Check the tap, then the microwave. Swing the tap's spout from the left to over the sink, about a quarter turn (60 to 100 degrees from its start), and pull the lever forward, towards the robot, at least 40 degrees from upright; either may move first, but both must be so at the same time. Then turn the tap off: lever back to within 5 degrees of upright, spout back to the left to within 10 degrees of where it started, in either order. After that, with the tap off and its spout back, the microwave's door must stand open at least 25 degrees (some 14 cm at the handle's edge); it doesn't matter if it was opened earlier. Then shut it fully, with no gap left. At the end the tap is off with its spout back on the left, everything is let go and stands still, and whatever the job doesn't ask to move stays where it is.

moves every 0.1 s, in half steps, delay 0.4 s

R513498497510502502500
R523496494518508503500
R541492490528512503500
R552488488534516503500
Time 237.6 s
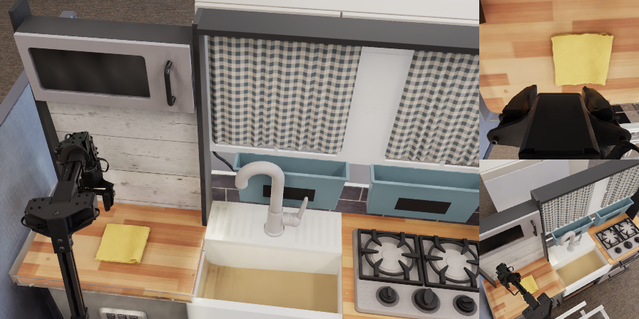C545 R424720438504598481401507515050

R557486487537516501500
R557486487538516500500
R557488487537516498500
R557488487537516498500
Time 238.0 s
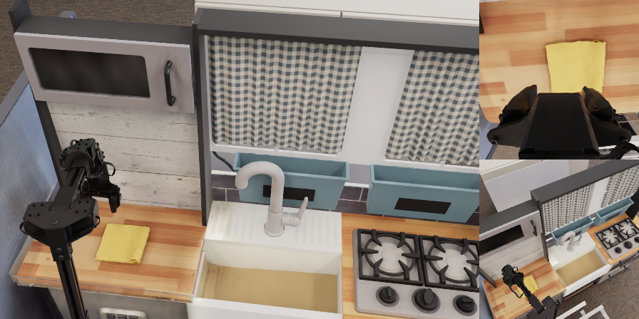C545 R429720438502600496402502520050

R558488489536516497500
R558488489536516494500
R557488487535516492500
R557488487535518492500
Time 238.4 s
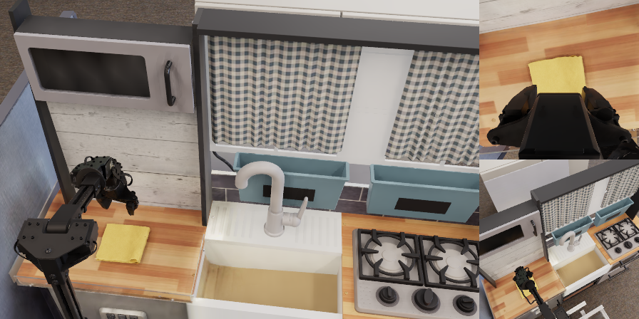C545 R439719436502597524404495528050

R556490490534518491500
R556492490534516488500
R558494489534516488500
R555492489533516486500
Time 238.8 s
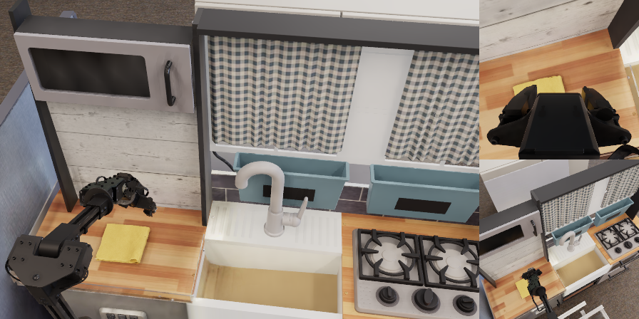C545 R450717435510587548407491535050

R556492490531518487493
R555494491531518487493
R556496490531518485500
R558498492529520484500
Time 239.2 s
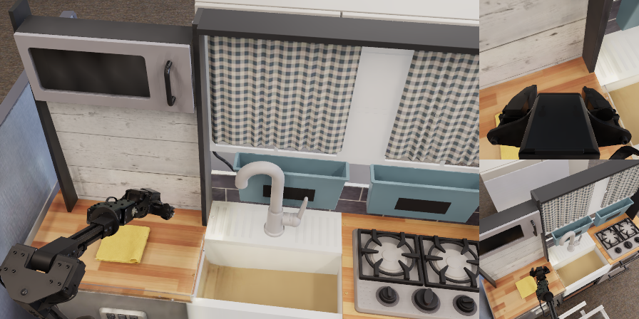C545 R460715435521573565409490540050

R558500492529518484500
R557506494527516486500
R557510494526516484500
R558508499523516481500
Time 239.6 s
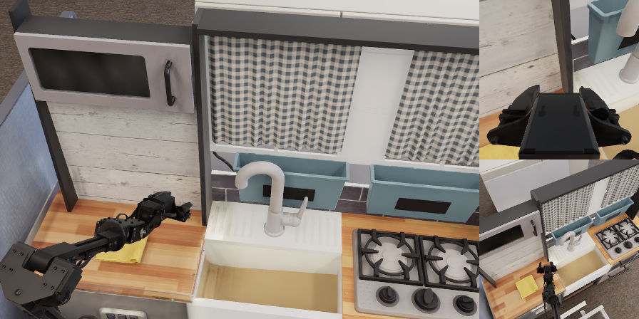C545 R470711434536550579411491545044

R558510502522514482500
R558508504522514479500
R538510502512510490500
R533510509509506492500
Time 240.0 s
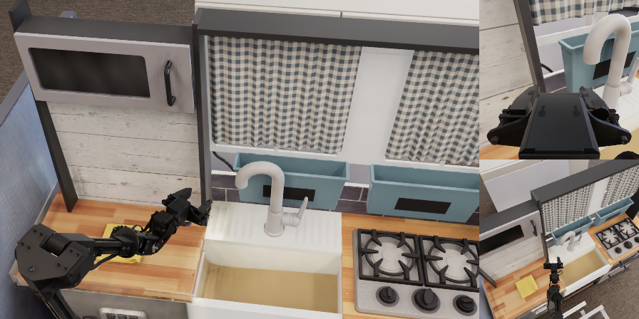C545 R482707434550523584415492553044

R534496513514506486500
R537498514513506487500
R529504510509506492500
R522502511508504494500
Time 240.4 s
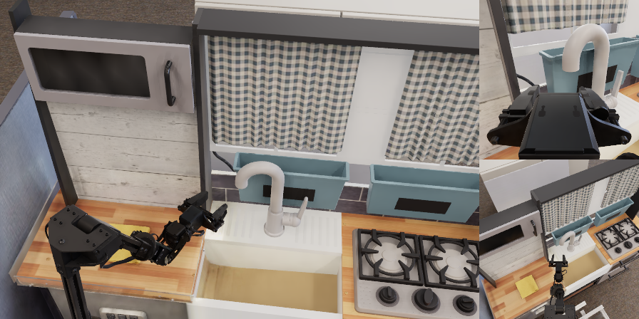C545 R491709434558504581419496558044

R517502512506502495500
R517500512506502495500
R517500512506502495500
R517502512506502495500
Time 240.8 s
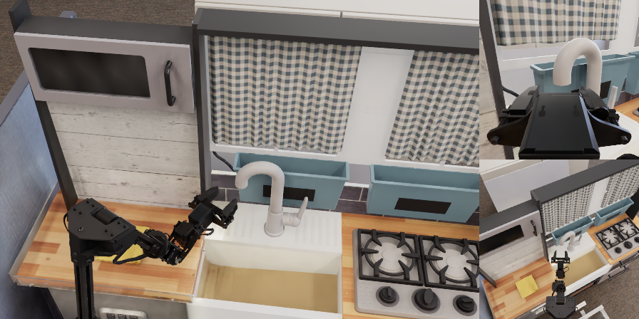C545 R496708436560492580420498560044

R514502511505502496500
R511502507
R508502504
R507500502
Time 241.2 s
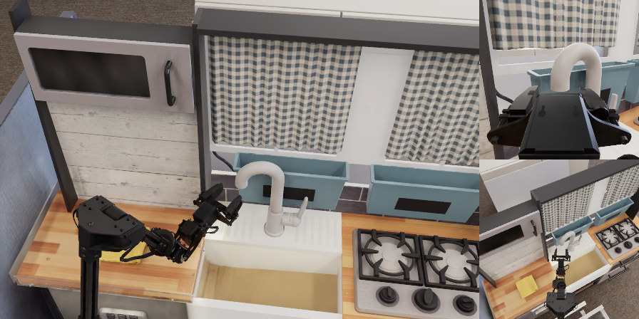C545 R498707438560486579420499561044

R505500503
R504504502
R504502502
R505500503
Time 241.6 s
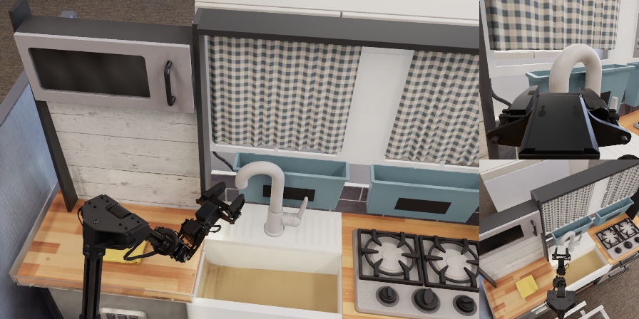C545 R499707439560484578421500561044

R505502503
R504502502
R503502503
R505502503
R504502502
R504502502
R504502502
R505502503
R505500503
R504502502
R504502502
R504502502
R505502503
R505502503
R504502502
R504502502
R504502502
R504502502
R509502511
R514500517
R521500529
R528500537
R524502532500502500493
R517502524500502500493
R517502502503504500500
R522502482506506501500
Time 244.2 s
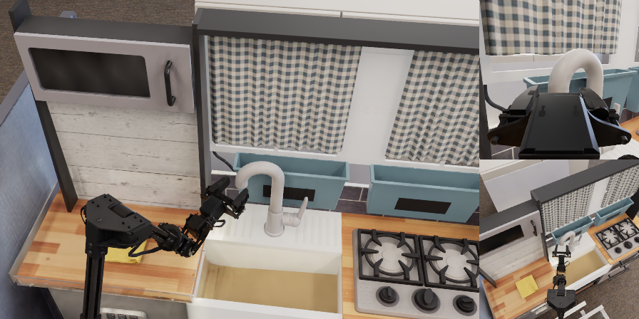C545 R502705442560482578421500561044

R527502457510512497500
R533502437514518491500
R549504427515524490500
R560510428514526491500
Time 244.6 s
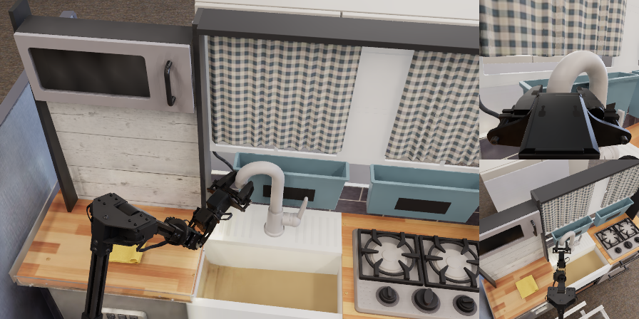C545 R505705445560480577421502562037

R563512441512524490500
R564514452511524491500
R553512470509518495500
R542506481509514495500
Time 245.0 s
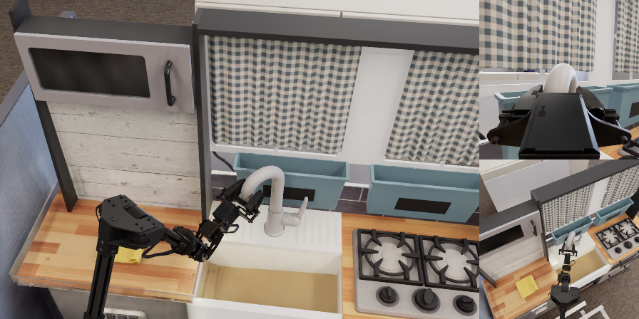C545 R511702436564465568428502569037

R524504491506508498513
R512504496503504500513
R509502498501502502508
R507502499
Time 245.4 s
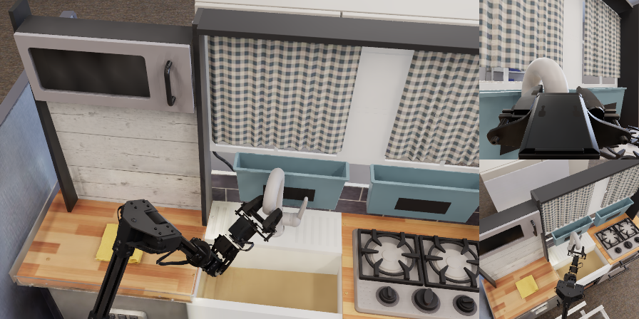C545 R520704428570458558437501577037

R507504499
R507504499
R507502499
R503518497500498503500
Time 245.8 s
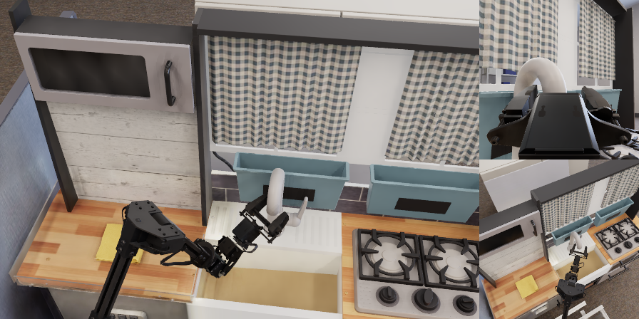C545 R522704427571457556438501579049

R502534496498494504500
R509550495498482507500
R513560497496472508500
R525554495496468508500
R534544498496466508500
R538532502494466508500
R539528504492468509500
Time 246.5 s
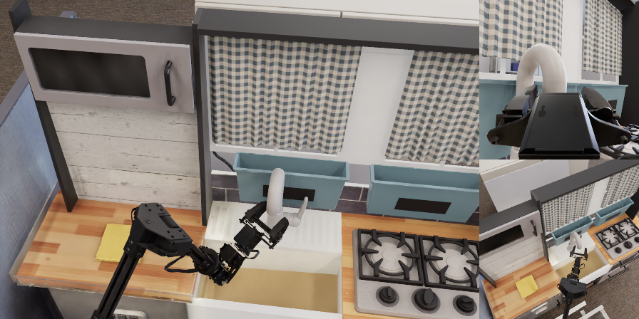C545 R522709427568458560434502575049

R539524510490468510490
R537520516489468512490
R533516522485470513494
R530514524482472512500
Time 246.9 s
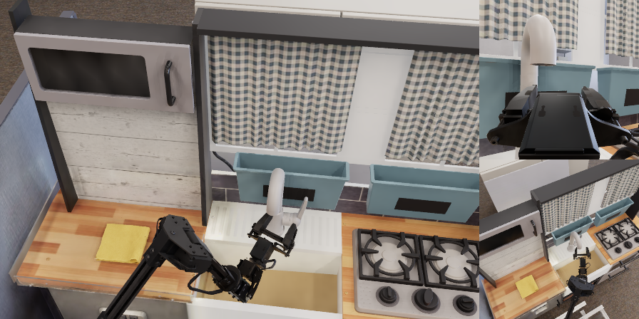C545 R526717428549463579415502553049

R527508527478474511500
R526508528476476512500
R523504528472482513500
R518504529469484513500
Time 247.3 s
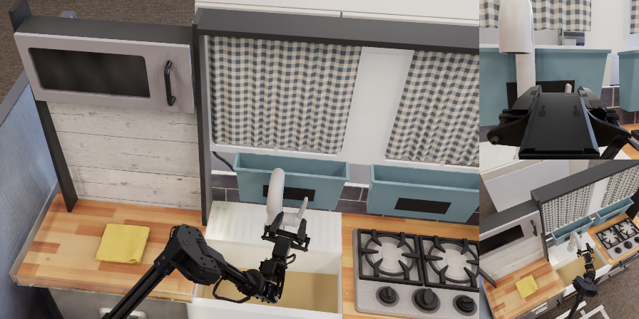C545 R531720432530474592405499531040

R514502527468486511500
R514496527466490509500
R509494526465494508500
R504492527465494508500
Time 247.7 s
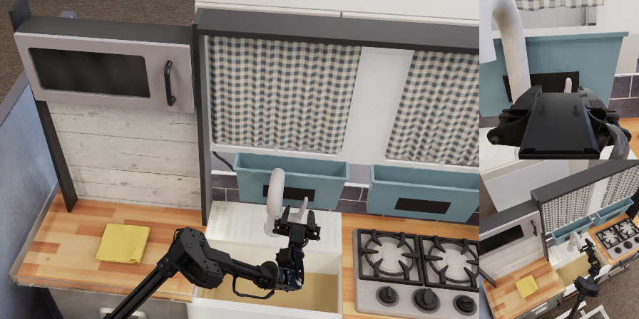C545 R534721437516491598401495516040

R502490527465496508500
R498486530467498504500
R496490529467498504500
R496488527467500504500
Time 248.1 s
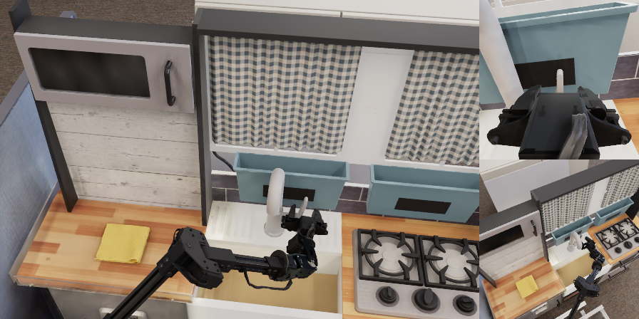C545 R538724440509518598401488511040

R496486524474500503500
R495490522483500501500
R495490519492500499460
R494492515499500498460
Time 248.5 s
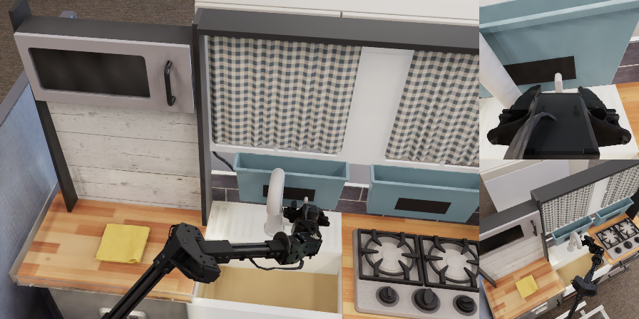C545 R538725442504547588402483513040

R496494511500500500474
R498496510500500500491
R498494510502500499491
R498494510502500499491
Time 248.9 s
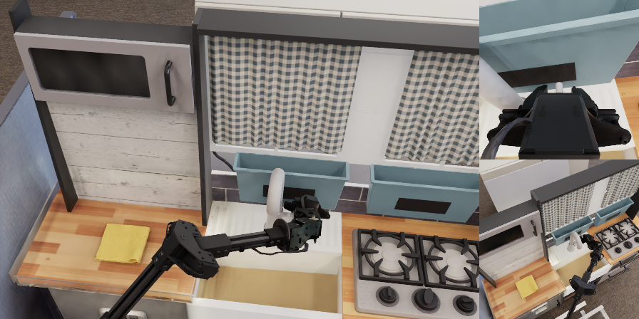C545 R538724444504557582403484516018

R496494508506500498491
R495496507510500500491
R497494500520500499491
R497492497527500496491
R498494491533502496491
R495496491539502497491
R496496488539502497491
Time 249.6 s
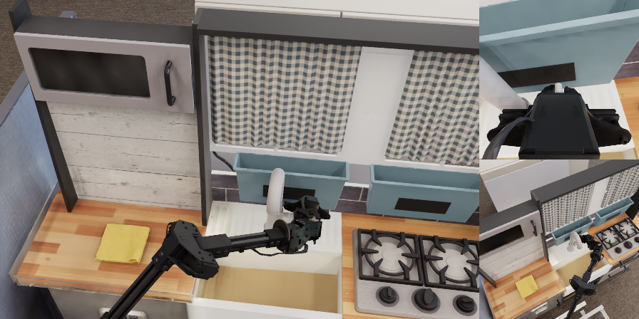C545 R538724444504556583403484516010

R499500486539502497491
R497504487540502498491
R497506487542502497491
R497506487542500497491
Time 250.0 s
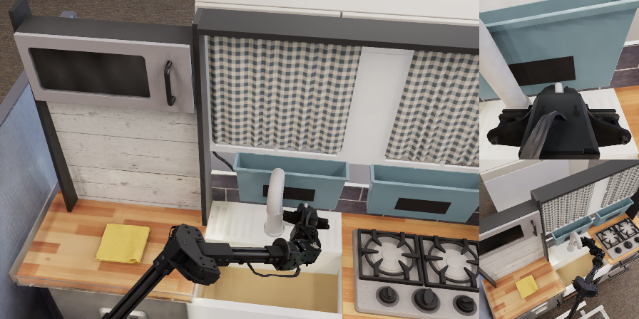C545 R538724440506534594402484512010

R497506490539500497491
R498504494526500500491
R497502497521498501491
R497502497524498498491
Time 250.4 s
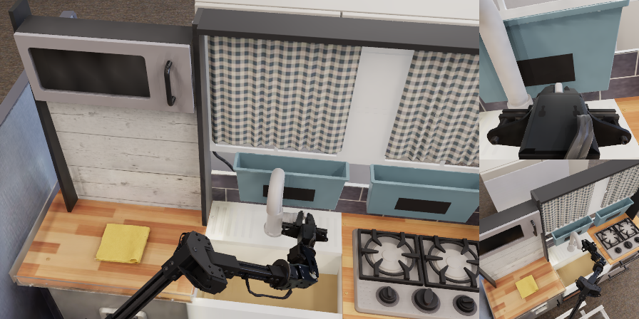C545 R537726437507507599402485508010

R495508494528498500491
R496502498520498499491
R496504498518498500491
R496506495523498499491
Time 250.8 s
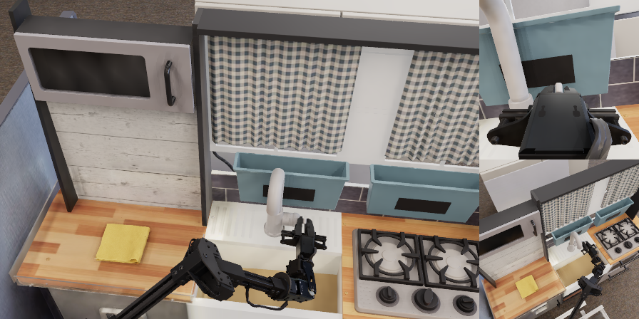C545 R537727435508489599401485506010

R496500498520498499491
R496500501508498501491
R497496503
R498494504
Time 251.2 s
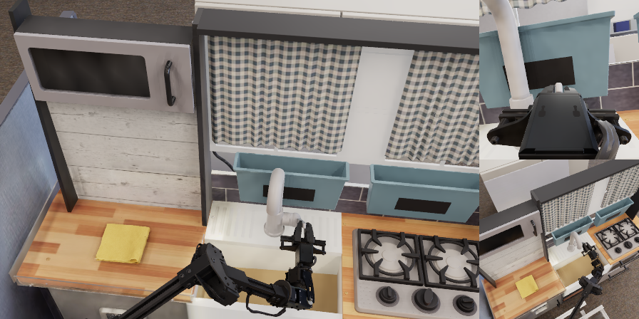C545 R537728433508476597401486505010

R498494504
R497494503
R497494503
R497494503
R497494503
R497494503
R497494503
R498494504
R498494504
R497492503
R497492503
R498492504
R498494504
R497494503
R497494503
R497494503
R497494505
R498494504
R497492503
R497492503
R497494503
R495496504
R496492508496498501491
R497486513487498503491
R498484517475498505491
R501476520467498504491
R501474523466498502491
R499476524466500502491
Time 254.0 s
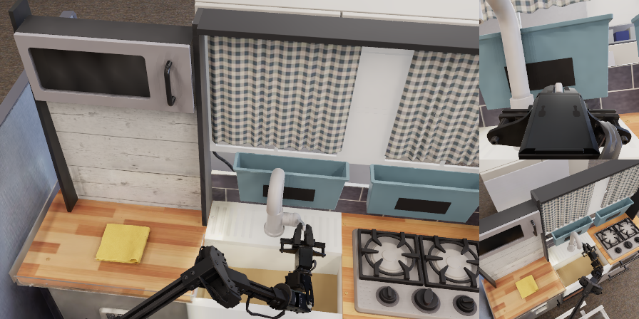C545 R537729433508472596401486504010

R500478526466500502491
R500478526466500502491
R499480527466500502491
R499484527466500502491
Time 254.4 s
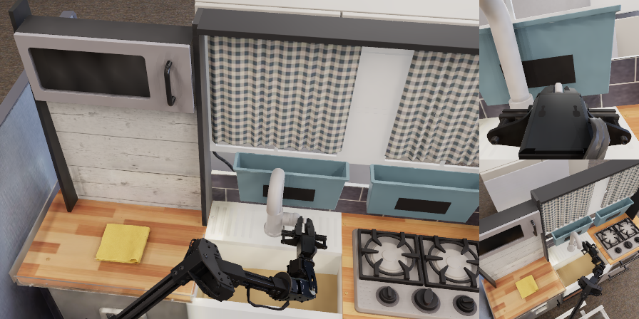C545 R537726435507495600401485506010

R497484528466498502491
R497486528464498503491
R496490529467498504491
R497492528468500503491
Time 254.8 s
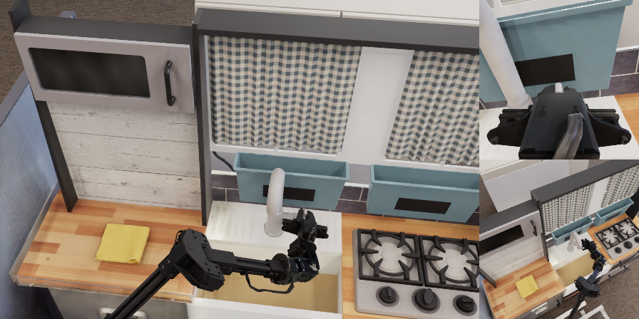C545 R538725439507521597402484511010

R499494524476500502491
R496494521483498501491
R497494515493500501521
R497494513497500500521
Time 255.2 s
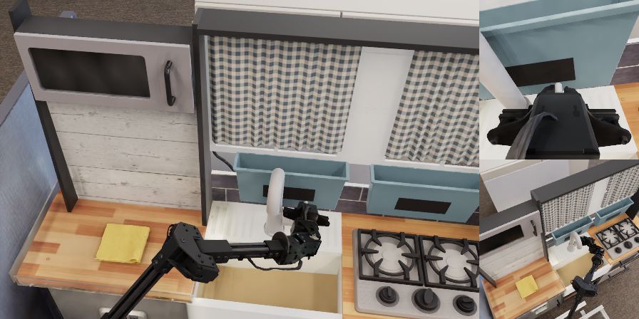C545 R538724442506546589402484514010

R496496511500498500516
R496496511
R496496511
R496494511
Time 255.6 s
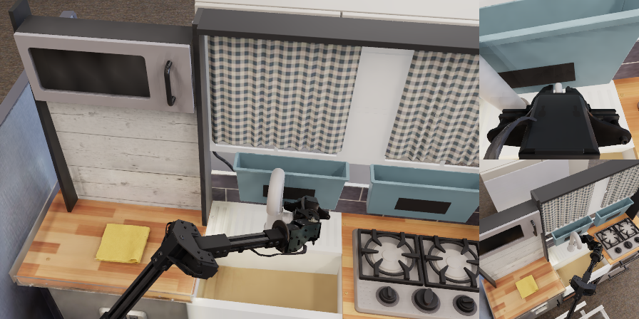C545 R538724444505555583403484517020

R496496511
R496496508512498498511
R498494504522498495511
R497498500533500496506
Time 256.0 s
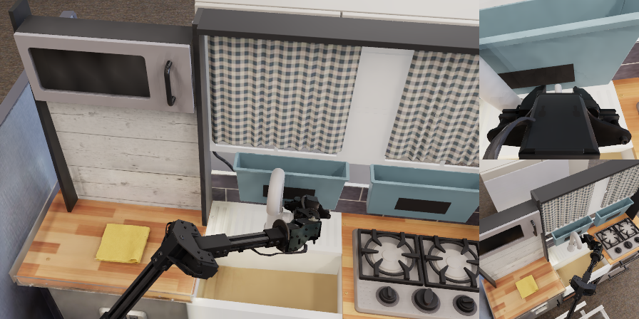C545 R538723444505556583403485516029

R494504492537500498500
R500506482537504498500
R505506475537506495500
R504506473537508495500
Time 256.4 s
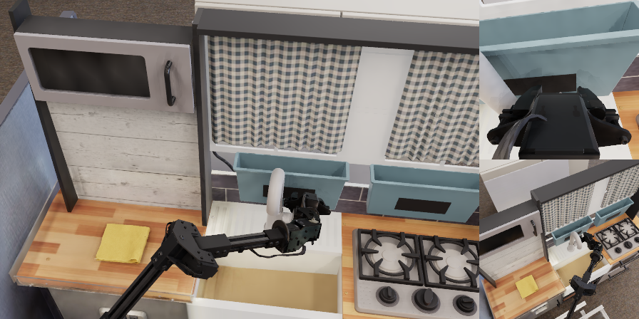C545 R538721446505546589401488512039

R500510474537510498500
R496514473534514498510
R495514468533516496510
R491512466532520495506
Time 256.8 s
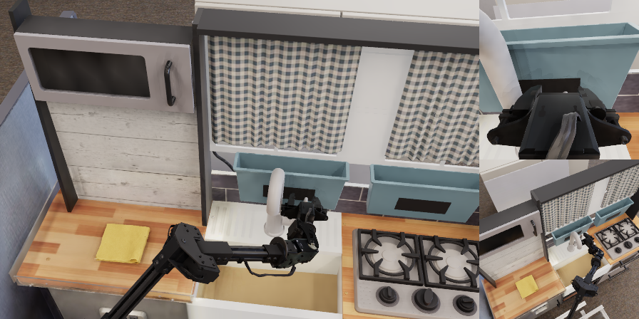C545 R537719444506523597401493508039

R491510466531524493500
R483510470526528497500
R479506471523530497500
R473500476519532495500
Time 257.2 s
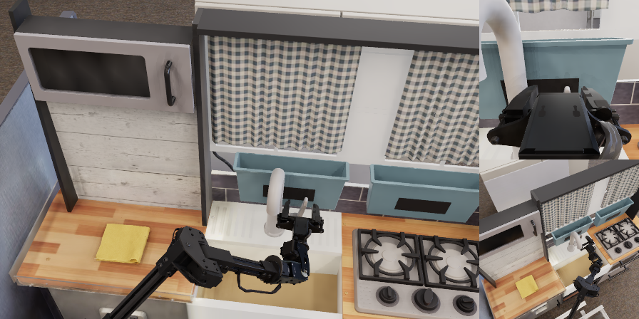C545 R535719438515492599401498515049

R469494481516534495500
R461488493512532496500
R457480501509532495500
R458472506509532495500
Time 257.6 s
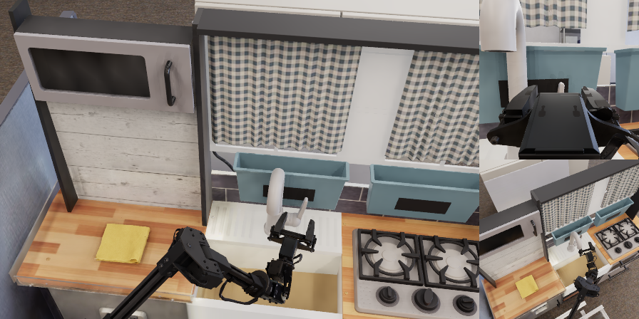C545 R534720430534473590407500536049

R458466509507532496500
R461454516507532496500
R465444521506532495500
R475442523506520495488
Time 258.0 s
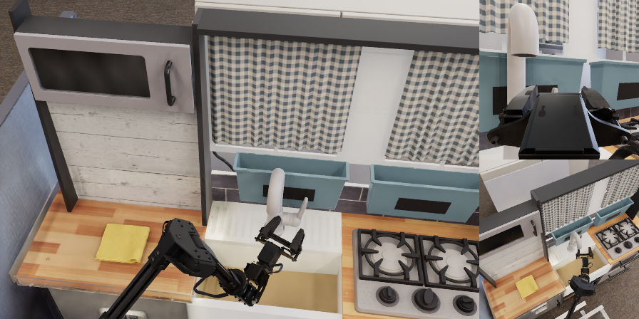C545 R528718426555464575420501560049

R485446523506510498488
R480460519506502501492
R467486519499494506500
R448498532495486512500
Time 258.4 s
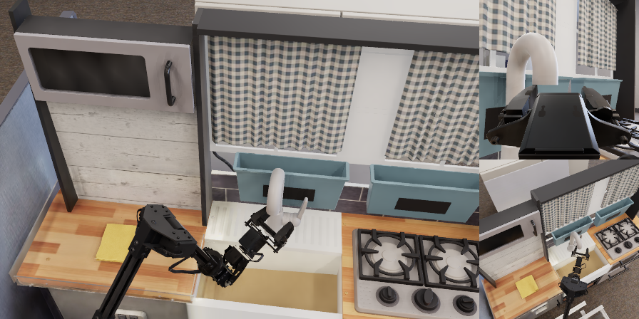C545 R524710427571459558438502578047

R435502543490482516500
R430500557488478517500
R428498567487474516500
R444500567487476516500
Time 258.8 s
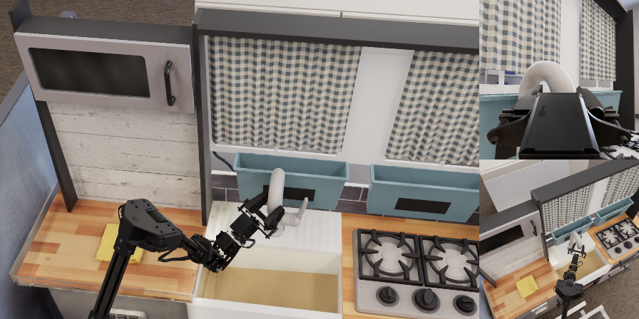C545 R520703429572458556439501579037

R454502566487478516500
R463500553489482512500
R472496538494486508500
R483492524498490504500
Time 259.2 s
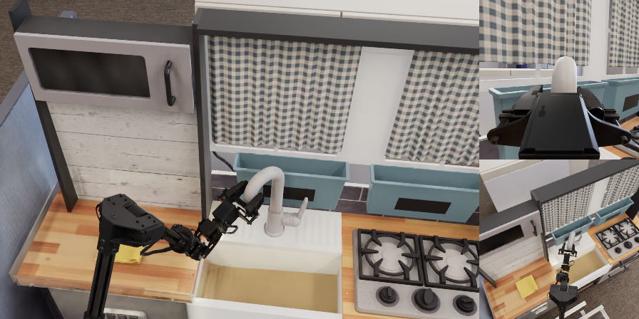C545 R509704439568472568429501571037

R487492516501494502500
R487494500
R486496486
R469490466504494499500
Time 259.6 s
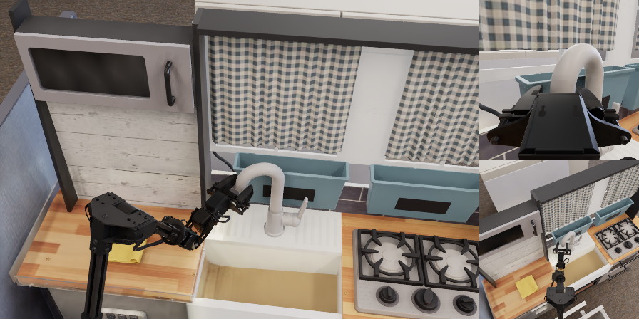C545 R504707445564484575424501565037

R455486449504492499500
R466488461503494500500
R455462464509488498500
R435436455512482496500
